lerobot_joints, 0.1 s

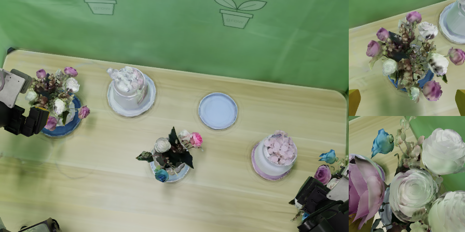R joints -46 55 58 -57 -12 -16, 201 -382 220, 56 -26 -79, -42 -91 0, 67. L joints 32 75 67 -54 26 41, 300 335 206, 60 -13 -79, -26 -97 -3, 93. Camera 15 -75 1081, 34 6 -94, 17 -99 0
{"right_j1.pos": -45.5, "right_j2.pos": 55.0, "right_j3.pos": 58.5, "right_j4.pos": -57.4, "right_j5.pos": -12.1, "right_j6.pos": -16.1, "right_grip.pos": 71, "left_j1.pos": 32.0, "left_j2.pos": 74.6, "left_j3.pos": 67.4, "left_j4.pos": -53.9, "left_j5.pos": 25.9, "left_j6.pos": 41.1, "left_grip.pos": 99}

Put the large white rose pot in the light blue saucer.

{"right_j1.pos": -45.5, "right_j2.pos": 55.0, "right_j3.pos": 58.5, "right_j4.pos": -57.4, "right_j5.pos": -12.1, "right_j6.pos": -16.1, "right_grip.pos": 28, "left_j1.pos": 34.2, "left_j2.pos": 76.1, "left_j3.pos": 65.7, "left_j4.pos": -53.9, "left_j5.pos": 29.2, "left_j6.pos": 44.0, "left_grip.pos": 100}
